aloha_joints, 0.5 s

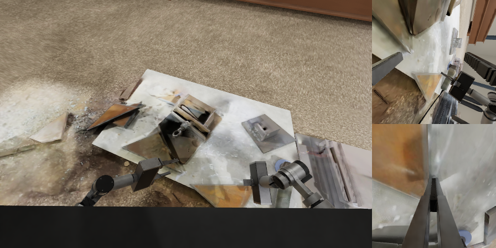R joints 109 -69 -125 -79 20 70 -61, 421 -293 19, 29 0 -96, 96 1 29, 0. L joints -75 -94 113 -91 -48 38 -21, 463 74 106, 45 -75 -48, 25 -41 88, 92. Torso joints 46. Base. Camera 148 -1 874, 59 1 -81, 1 -100 -1
[-1.309, -1.637, 1.966, -1.595, -0.831, 0.661, -0.361, 1.00, 1.909, -1.207, -2.187, -1.383, 0.344, 1.227, -1.064, 0.00, 0.046, 0.000, 0.000, 0.000]

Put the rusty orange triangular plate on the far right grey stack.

[-1.309, -1.637, 1.966, -1.595, -0.831, 0.661, -0.361, 1.00, 1.904, -1.183, -2.179, -1.452, 0.363, 1.254, -1.077, 0.00, 0.046, 0.000, 0.000, 0.000]
